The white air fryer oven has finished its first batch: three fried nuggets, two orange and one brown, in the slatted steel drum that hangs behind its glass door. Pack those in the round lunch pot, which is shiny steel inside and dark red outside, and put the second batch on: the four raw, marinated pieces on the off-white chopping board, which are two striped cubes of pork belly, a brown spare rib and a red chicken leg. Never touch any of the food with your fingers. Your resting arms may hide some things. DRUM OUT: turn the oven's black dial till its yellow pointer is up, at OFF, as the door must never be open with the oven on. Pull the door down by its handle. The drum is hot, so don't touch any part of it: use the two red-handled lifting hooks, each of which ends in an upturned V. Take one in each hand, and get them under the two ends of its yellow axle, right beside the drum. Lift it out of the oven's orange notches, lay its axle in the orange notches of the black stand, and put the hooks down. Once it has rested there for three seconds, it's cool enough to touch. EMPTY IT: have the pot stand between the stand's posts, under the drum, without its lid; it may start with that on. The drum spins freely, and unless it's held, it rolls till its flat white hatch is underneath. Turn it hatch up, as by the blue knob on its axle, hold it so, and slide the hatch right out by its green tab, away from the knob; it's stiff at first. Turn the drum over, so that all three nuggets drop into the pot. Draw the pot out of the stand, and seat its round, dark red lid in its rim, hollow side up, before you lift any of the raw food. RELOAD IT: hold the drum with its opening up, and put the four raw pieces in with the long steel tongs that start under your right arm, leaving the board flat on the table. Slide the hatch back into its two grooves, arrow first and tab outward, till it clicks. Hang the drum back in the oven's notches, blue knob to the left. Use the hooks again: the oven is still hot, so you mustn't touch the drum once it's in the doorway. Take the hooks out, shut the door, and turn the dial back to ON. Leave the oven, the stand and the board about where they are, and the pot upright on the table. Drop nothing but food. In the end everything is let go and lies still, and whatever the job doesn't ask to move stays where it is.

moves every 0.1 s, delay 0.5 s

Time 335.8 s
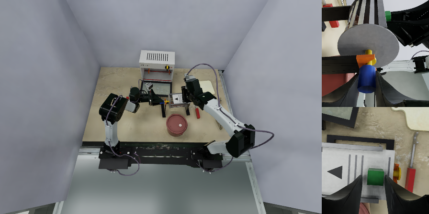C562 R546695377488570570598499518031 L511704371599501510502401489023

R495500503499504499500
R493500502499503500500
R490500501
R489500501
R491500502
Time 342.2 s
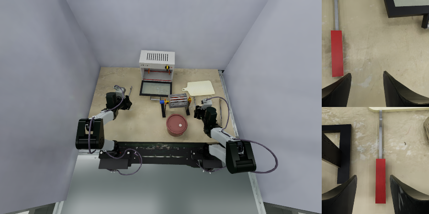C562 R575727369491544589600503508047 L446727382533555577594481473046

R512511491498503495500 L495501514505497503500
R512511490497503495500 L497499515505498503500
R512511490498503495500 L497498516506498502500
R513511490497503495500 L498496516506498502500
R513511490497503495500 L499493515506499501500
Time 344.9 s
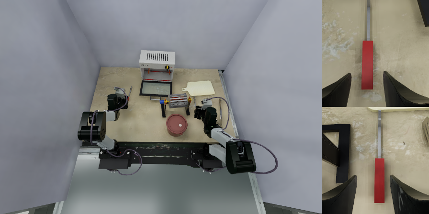C562 R576727369492544589600502508047 L438732389517549585598501480046

R510509493498503496500 L501492510504499499500
R510509493498503496500 L501492509504500499500
R510509493498503496500 L501492509504500499500
R510509493498503496500 L501492509504499499500
R509507494498502497500 L500492510504499500500
R507503497499502497500 L500492510504499500500
R504500499 L501492510504499499500
R502501499 L501491509504500499500
R501501498 L501492509504500499500
R500501498 L501491510504499499500
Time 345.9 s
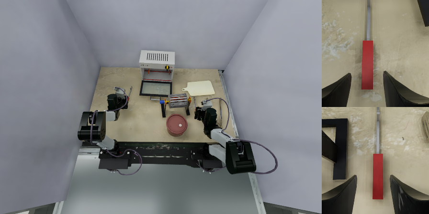C562 R577729367493546589600501507047 L438732389517549585598501480046

R500501498 L500492509504499500500
R500502498 L500492510504499500500
R501503498 L501491510504499499500
R500503498 L501492509504500499500
R500503498 L501491509504500499500
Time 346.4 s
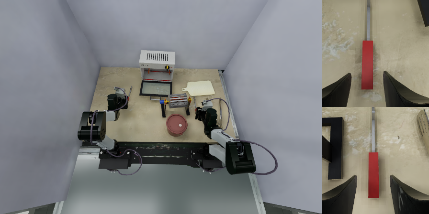C562 R578729367495546589600499506047 L438732389517550585598501480046

R500503498 L501492509504499499500
R500503498 L500492510504499500500
R500503498 L500492510504499500500
R500503498 L501492509504499499500
R500503498 L501491510504500499500
R500503498 L501492509504500499500
R499503498 L501491510504499499500
R500503498 L500492510504499500500
R500503498 L500491510504499499500
R500503498 L501491510504499499500
R500503498 L501491510504500499500
R500503498 L501492509504499499500
R500503498 L501491509504499499500
R500503498 L500492510504499499500
R500503498 L501492510504499499500
R500503498 L501491509504500499500
R500503498 L501491510504500499500
R500503498 L501491509504499499500
R500503498 L500491510504499500500
R500503498 L500491510504499500500
R500503498 L501491510504499499500
R500503498 L501491509504500499500
R500503498 L501491509504500499500
R500503498 L501491510504499499500
R500503498 L500491510504499499500
R500503498 L500491510504499500500
R500503498 L501491510504499499500
R500503498 L501491509504499499500
R500503498 L501491510504500499500
R501503498 L501491510504500499500
R501502498 L501491510504499499500
R500502498 L500491510504499499500
R500502498 L500491510504499500500
L501491509504499499500
L500491510504499499500
L501491509504500499500
L501491510504500499500
L501491510504499499500
L500491510504499500500
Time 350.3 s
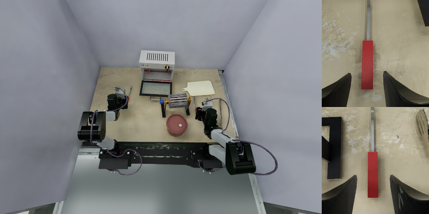C562 R578729367496546589600499505047 L438732389517550585598501480046

L500491510504499500500
L501491510504499499500
L501491510504500499500
L501491509504500499500
L501491509504500499500
L500491510504499500500
L500491510504499500500
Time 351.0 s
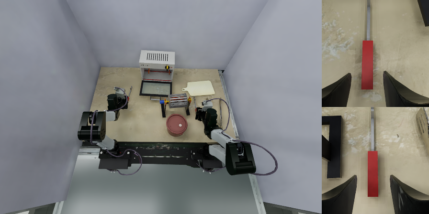C562 R578730366496547588600499505047 L438732389517550585598501480046

L500491510504499499500
L501491510504499499500
L501491510504500499500
L501491510504499499500
L501491510504499499500
L500491510504499499500
L501491509504499499500
L501491509504500499500
L501491510504499499500
L501491510504499499500
L500491510504499499500
L501491510504500499500
L501491509504500499500
L501491509504499499500
L500491510504499499500
L500491510504499500500
L500491510504499499500
L500491510504499499500
L501491509504499499500
L501491509504499499500
L501491510504499499500
L501491510504500499500
L501491509504500499500
L501491509504500499500
L500491510504499499500
L500491510504499500500
L500491510504499500500
L500491509504499499500
L501491510504499499500
L501491509504500499500
L501491509504499499500
R500508504 L501500512504499499500
R500515506 L501507514504499499500
R500516507 L501508514504499499500
R499512508 L502506514505499499500
R500504511505500501500 L502500515506499499500
R500498514507500501500 L502500515507499499500
R500499511506500501500 L502499512505499499500
R500499509505500500500 L502498512505499499500
R500499509505501500500 L502497511505499499500
R500501509504501500500 L502499512505499499500
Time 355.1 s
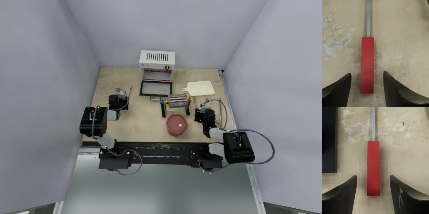C562 R578737366495551586600499506047 L438737390517551584598500480046

R501503508504501500500 L502501512505499499500
R502501508504501500500 L502500512505499499500
R502498507504501500500 L501497510505499499500
R501498504 L501497508503499499500
R501498503 L501497506
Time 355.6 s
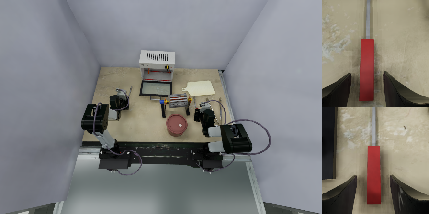C562 R578740368495549587600499506047 L438740391517550585598501480046

R501499503 L501498506
R501499502 L501498506
R501499502 L501498506
R501499502 L501498506
R501499502 L501498506
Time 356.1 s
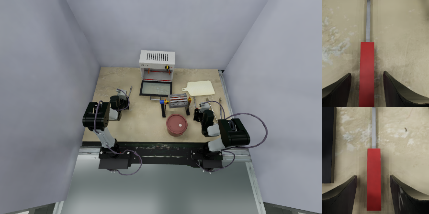C562 R578741369495547588600499506047 L438741392517548586598501480046

R501499502 L501498505
R501499502 L501498504
R501499502 L500498503
R501499503 L500498502
R501499503 L500498502
